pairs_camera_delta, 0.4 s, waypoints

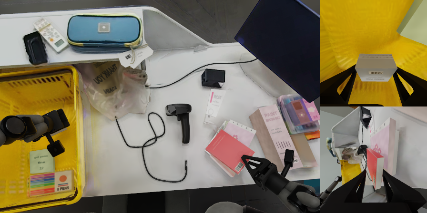R 283 179 777, -56 -45 69, 43 56 71, 42. L -394 71 875, -13 10 99, -89 43 -16, 85. Camera 896, 1 -34 -94

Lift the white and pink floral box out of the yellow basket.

R: position x=+1 y=+9 z=+15 rotation rx=-8.3 ry=+6.2 rz=-2.6 grip=+27 | L: position x=+1 y=+4 z=+1 rotation rx=-0.2 ry=+0.3 rz=+0.4 grip=-50
